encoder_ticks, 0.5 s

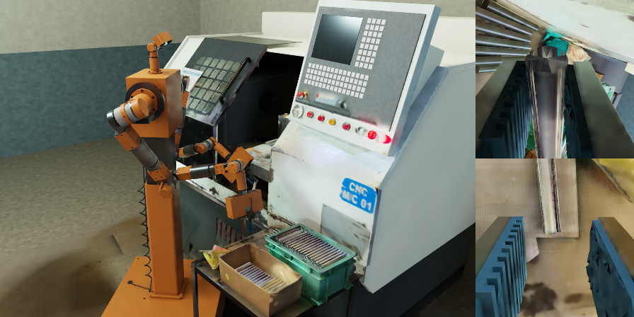R joints 115 -113 -76 -86 -36 94 38, 444 -244 96, 16 -18 -97, -77 -64 -1, 23. L joints -78 -106 145 -109 38 58 -121, 450 -5 220, 75 -40 -54, 56 -5 82, 12. Camera 571 -1833 1004, -10 93 -34, 99 11 0
3352,763,1181,1069,1642,3120,2478,23,1159,843,3696,809,2480,2710,666,12

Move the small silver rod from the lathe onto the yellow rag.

3515,707,1220,1043,1539,3335,2702,29,1171,702,3658,1090,2635,2557,557,0
